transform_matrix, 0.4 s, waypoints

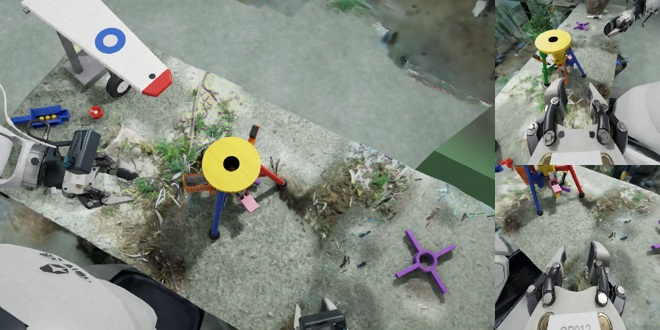R 268 -292 86, 67 59 -46, 63 -77 -6, 41. L 287 81 184, 35 -87 -34, -93 -37 1, 38. Camera 176 -213 956, 30 17 -94, 48 -88 0
right matrix: 0.391 0.635 0.667 0.268 0.253 -0.770 0.585 -0.292 0.885 -0.060 -0.461 0.086; gripper: 0.041
left matrix: 0.131 -0.929 0.346 0.287 -0.315 -0.370 -0.874 0.081 0.940 0.006 -0.341 0.184; gripper: 0.038

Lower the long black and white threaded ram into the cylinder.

right matrix: 0.520 0.440 0.732 0.286 0.197 -0.896 0.399 -0.409 0.831 -0.063 -0.552 0.079
left matrix: 0.126 -0.933 0.338 0.286 -0.317 -0.361 -0.877 0.081 0.940 0.003 -0.341 0.185
